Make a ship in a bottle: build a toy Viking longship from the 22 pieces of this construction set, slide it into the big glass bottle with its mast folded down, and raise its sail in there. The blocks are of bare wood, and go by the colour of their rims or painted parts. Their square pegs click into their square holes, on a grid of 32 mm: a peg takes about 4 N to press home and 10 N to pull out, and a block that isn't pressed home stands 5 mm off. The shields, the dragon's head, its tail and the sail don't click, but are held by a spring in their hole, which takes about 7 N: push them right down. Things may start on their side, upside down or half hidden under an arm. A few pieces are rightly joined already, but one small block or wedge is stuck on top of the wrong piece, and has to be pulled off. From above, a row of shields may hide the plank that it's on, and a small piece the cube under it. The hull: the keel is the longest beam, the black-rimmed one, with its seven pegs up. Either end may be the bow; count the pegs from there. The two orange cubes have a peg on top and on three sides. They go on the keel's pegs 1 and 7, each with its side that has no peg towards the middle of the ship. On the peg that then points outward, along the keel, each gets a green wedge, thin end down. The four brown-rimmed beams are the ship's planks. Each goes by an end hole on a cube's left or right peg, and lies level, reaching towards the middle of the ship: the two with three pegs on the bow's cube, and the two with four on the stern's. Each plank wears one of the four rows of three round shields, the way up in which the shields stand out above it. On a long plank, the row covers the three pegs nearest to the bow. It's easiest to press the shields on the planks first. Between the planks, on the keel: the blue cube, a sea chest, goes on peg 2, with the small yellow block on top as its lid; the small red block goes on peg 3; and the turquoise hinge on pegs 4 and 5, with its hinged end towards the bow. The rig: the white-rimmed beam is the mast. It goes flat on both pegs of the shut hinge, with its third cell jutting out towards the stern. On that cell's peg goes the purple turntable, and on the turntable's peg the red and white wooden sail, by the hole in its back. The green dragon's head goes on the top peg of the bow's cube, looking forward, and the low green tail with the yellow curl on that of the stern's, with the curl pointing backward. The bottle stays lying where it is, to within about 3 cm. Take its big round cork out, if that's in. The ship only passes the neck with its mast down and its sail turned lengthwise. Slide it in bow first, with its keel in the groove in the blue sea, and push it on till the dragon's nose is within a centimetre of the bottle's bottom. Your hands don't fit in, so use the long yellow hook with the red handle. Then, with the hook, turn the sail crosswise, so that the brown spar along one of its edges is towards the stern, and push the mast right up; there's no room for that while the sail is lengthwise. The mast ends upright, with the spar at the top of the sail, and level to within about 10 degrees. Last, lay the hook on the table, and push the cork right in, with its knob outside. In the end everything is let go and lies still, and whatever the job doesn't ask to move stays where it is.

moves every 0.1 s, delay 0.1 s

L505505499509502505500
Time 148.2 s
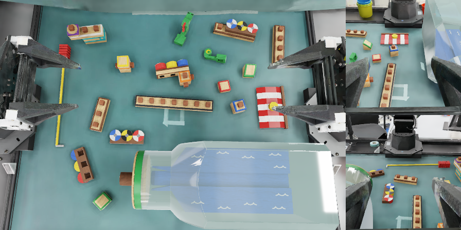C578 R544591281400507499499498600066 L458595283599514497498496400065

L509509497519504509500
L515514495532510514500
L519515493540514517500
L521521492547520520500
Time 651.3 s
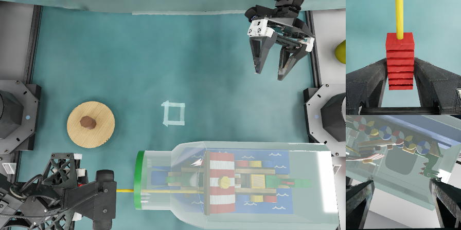C578 R556628303475540412592538491060 L453635237512599497501497400023

L488490500498499498490
L485497499498500497490
L485505498498501496490
L487516498499501498490
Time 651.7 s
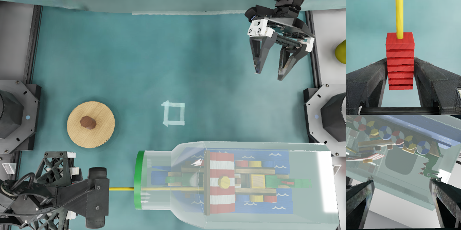C578 R556628303475540412592538491060 L450635237513599496503496400024

L489522500501501499490
L497519502
L504517503
L512510501
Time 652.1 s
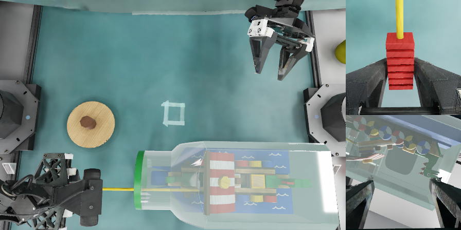C578 R556628303475540412592538491060 L447642237514599496501496400024

L517504499499501499490
L515500499
L511496498
L505498500
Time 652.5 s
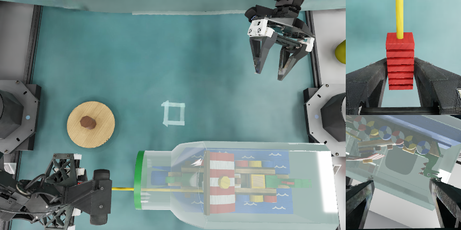C578 R556628303475540412592538491060 L449645237513599497500497400024

L502501502500500499490
L502500503
L501500503
L501500503
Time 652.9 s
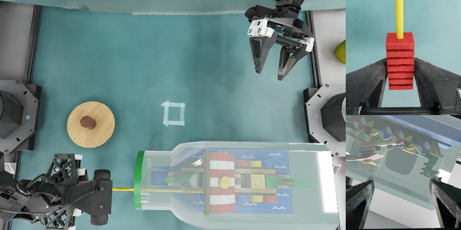C578 R556628303475540412592538491060 L450645237514599496500496400024

L501499502
L501499502
L501499502
L501500502
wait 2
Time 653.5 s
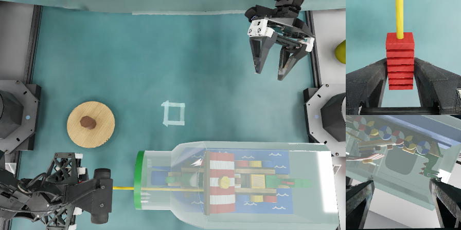C578 R556628303475540412592538491060 L450645238514599497500497400024

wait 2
L501497499499499501490
L503494500499498501490
L507489499
L513483498
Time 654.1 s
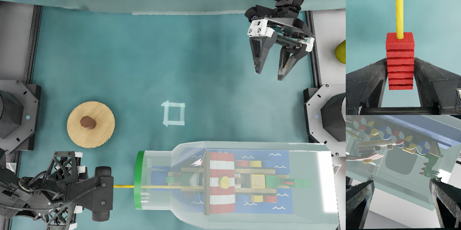C578 R556628303475540412592538491060 L450644238512599497502497400024

L517481496
L519481496
L521483496
L521486497
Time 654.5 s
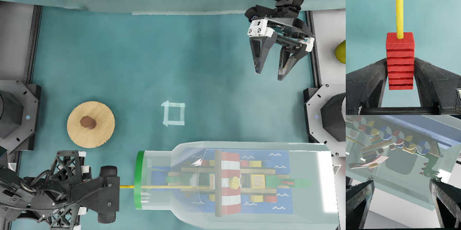C578 R556628303475540412592538491060 L454640238512599497502496400024

L522489497
L523489497
L524492497
L524493497
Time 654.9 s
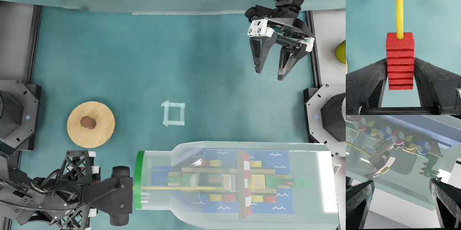C578 R556628303475540412592538491060 L460637238513599497502496400024

L525495497
L524496497
L517497497
L509497497
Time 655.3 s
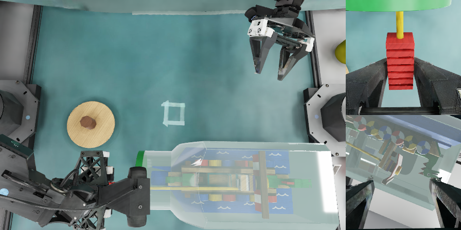C578 R556628303475540412592538491060 L467636238513599497502496400024

L505498497
L505497498
L497496496498500499490
L489494495498499498490
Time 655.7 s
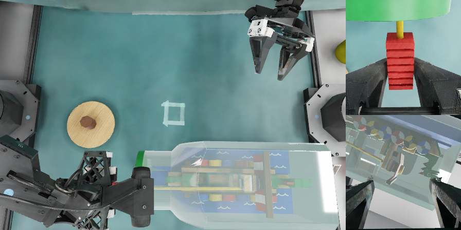C578 R556628303475540412592538491060 L468636238513599496502496400024

L483495496
L480497498500501499490
L485498498
L490499498
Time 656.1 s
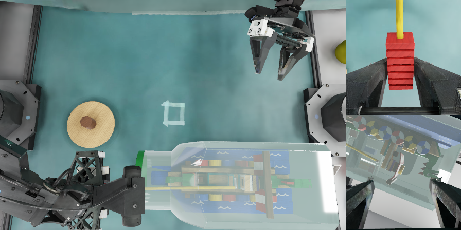C578 R556628303475540412592538491060 L464635237513599496503495400024

L497500499
L501501500501502500490
hold
hold
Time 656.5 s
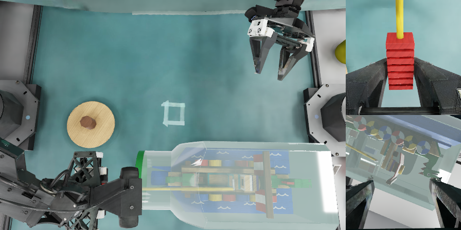C578 R556628303475540412592538491060 L464635237514599496502496400024

hold
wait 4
L480504499499500499490
L458509500
L441509500
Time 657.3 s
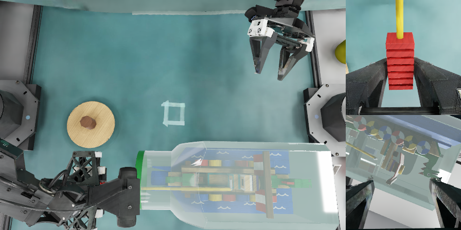C578 R556628303475540412592538491060 L459637238513599496502496400024

L435508501
L433509502
L431510503
L430511506501502500490
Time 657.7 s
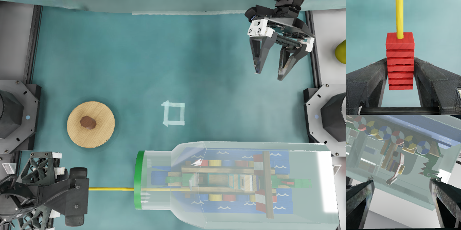C578 R556628303475540412592538491060 L436639237514599495502495400024

L430511509501503501490
L436511510501504502490
L442510510501504503490
L459513509502505504490
